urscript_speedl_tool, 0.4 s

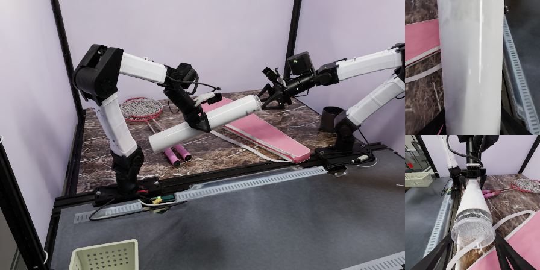R 211 412 977, -90 39 -19, -19 3 98, 66. L 10 482 936, 61 79 10, 21 -4 -98, 62. Camera 618, 0 49 87, 100 0 0

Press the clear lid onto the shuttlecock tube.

speedl(in_tool([-0.002, 0.001, -0.001, 0.00, -0.01, 0.00]), a=5) # right
rq_move(90) # right
speedl(in_tool([0.002, 0.001, 0.000, -0.01, 0.01, -0.01]), a=5) # left
rq_move(106) # left
